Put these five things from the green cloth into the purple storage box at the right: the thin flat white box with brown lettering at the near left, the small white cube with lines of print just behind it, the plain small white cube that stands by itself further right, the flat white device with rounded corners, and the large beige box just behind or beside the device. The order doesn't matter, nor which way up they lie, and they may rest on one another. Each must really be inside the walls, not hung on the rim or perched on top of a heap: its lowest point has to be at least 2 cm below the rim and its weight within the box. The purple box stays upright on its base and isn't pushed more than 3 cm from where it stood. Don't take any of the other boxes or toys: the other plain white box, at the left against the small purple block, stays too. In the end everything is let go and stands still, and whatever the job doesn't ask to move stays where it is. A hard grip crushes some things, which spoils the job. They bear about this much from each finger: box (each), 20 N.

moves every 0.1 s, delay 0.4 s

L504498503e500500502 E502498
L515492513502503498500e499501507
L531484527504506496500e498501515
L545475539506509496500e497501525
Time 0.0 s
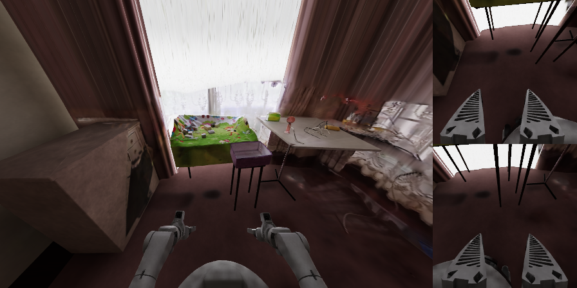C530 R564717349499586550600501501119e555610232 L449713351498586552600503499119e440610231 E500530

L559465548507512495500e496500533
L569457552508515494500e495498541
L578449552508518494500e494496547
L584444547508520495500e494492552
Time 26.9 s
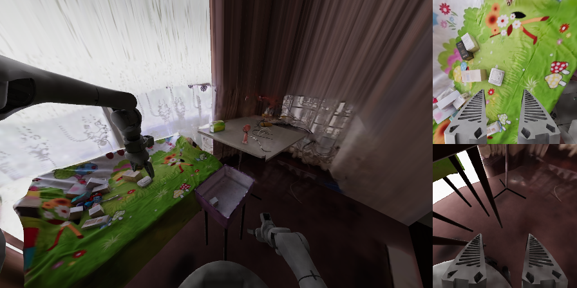C529 R563712348499586550600501499119e552605231 L397615375482598510594520471103e411488301 E500530

L496532449499485489500e476525465
L505528463499490491500e484521475
L505517481500494495500e491513485
L501506494500497498500e497506494
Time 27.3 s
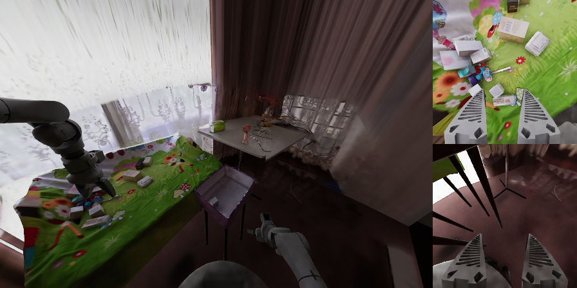C529 R563712348499586550600501500119e552605231 L360622341489599502599510513103e389493278 E500530

hold
L498502497
L498502497
L498501498
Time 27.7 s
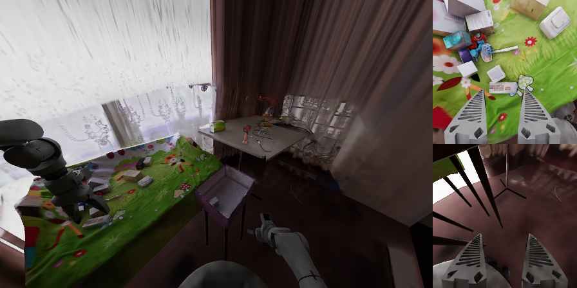C529 R563712348499586550600501499119e552605231 L361631328500600500597500526103e383500269 E500530

L498500499
hold
hold
hold
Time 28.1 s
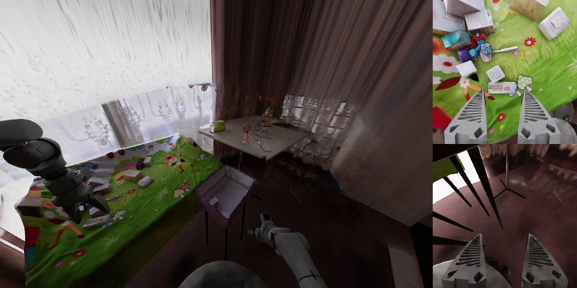C529 R563712348499586550600501499119e552605231 L361631327500600500597500526103e383500269 E500530

hold
L499512499e499505502
L497534497e499514507
L497541494e499516509
L499526492e500509505
L500508498
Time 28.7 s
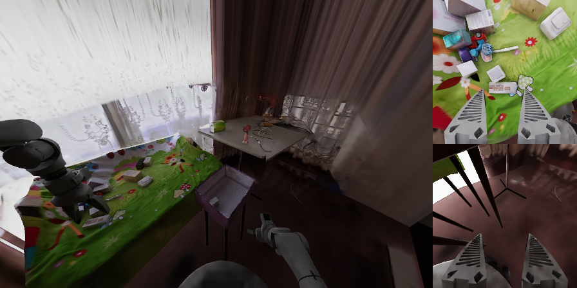C529 R563712348499586550600501499119e552605231 L361631327500600499596500526103e383500269 E500530

hold
L501499502
L501499503
L501499503
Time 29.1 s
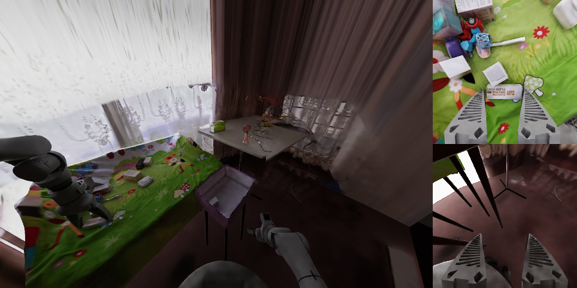C529 R563712348499586550600501499119e552605231 L360643325500600499596500526103e383505271 E500530

hold
hold
hold
hold
hold
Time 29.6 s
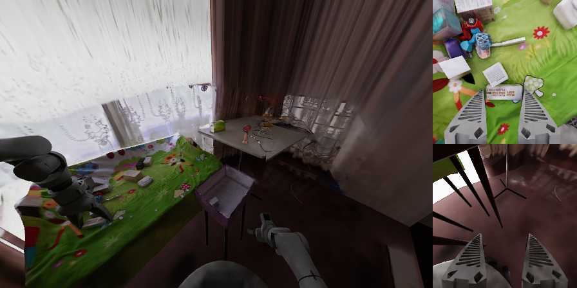C529 R563712348499586550600501499119e552605231 L360643326500600499596500526103e383505271 E500530

hold
L500501500500501500495
L500501499500501500495
L499501499500500500495
L500501500500500500495
L500501499500500500495
L500500499500500500495e498503496
L500500500500500500495
L500502496500500500495
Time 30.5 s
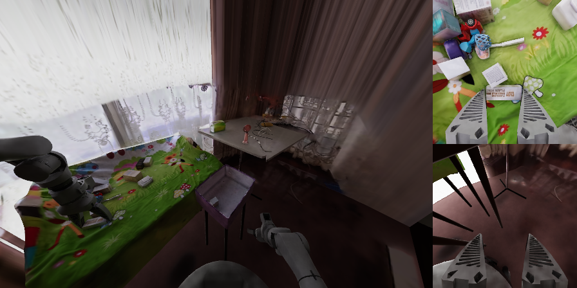C529 R563712348499586550600501499119e552605231 L360643326500600499597500526096e383505271 E500530

L499501498500500500495
L499499500500500500495
L500499500500500500495
L500499500500500500495
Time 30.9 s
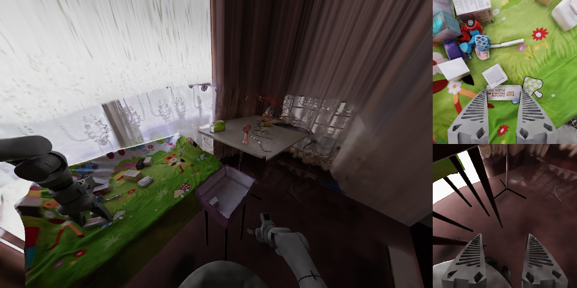C529 R563712348499586550600501499119e552605231 L360643326500600500597500526089e382506271 E500530

L499500500500500500508
hold
hold
hold
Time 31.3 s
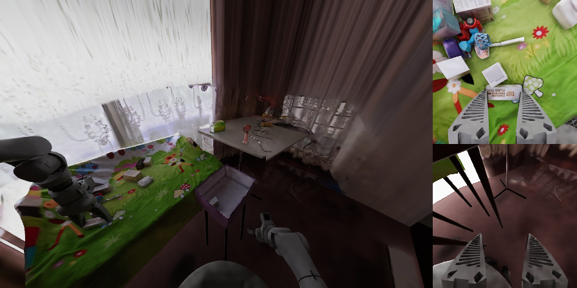C529 R563712348499586550600501499119e552605231 L360644326500600499597500526088e382506271 E500530

L500491501e499497496
L500471501e498493487
L500456501e497490480
L502462503e497492482
L504480505e499496490
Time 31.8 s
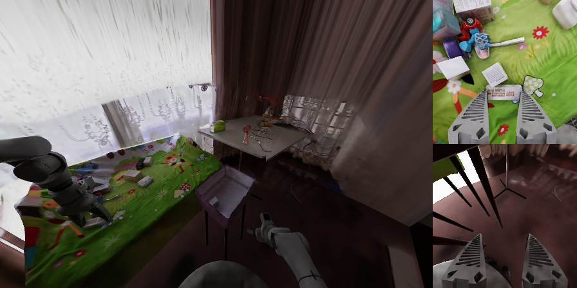C529 R563712348499586550600501499119e552605231 L360644326500600500597500526088e382506271 E500530

L503494503
L502499501
L502499501
L502499501
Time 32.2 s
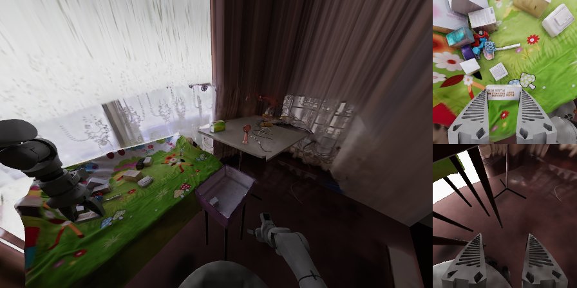C529 R563712348499586550600501499119e552605231 L359631325499600499597501526088e381503265 E500530

L502500501
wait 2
L499498502501501501500e500499499
L493491508501503503500e502495503
L486480520501507507500e506488512
